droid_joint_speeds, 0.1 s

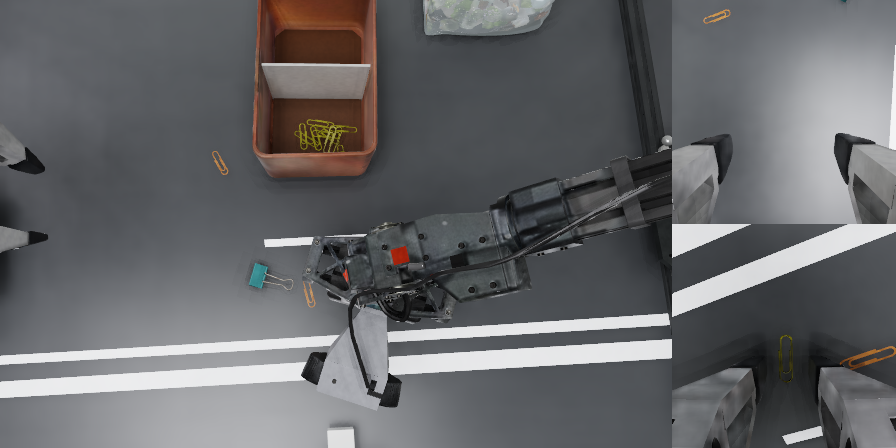R joints 6 28 11 0 54 -63, -57 -50 12, 1 0 -100, 34 94 0, 23. L joints 7 -51 57 -3 53 3, 18 257 184, 3 -51 -86, -100 -8 1, 56. Camera -130 6 714, 21 -2 -98, -6 -100 1

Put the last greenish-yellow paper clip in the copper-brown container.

[0.01, 0.00, -0.02, 0.00, 0.01, 0.01, 0.72, 0.00, 0.00, 0.00, 0.00, 0.00, 0.00, 0.00]
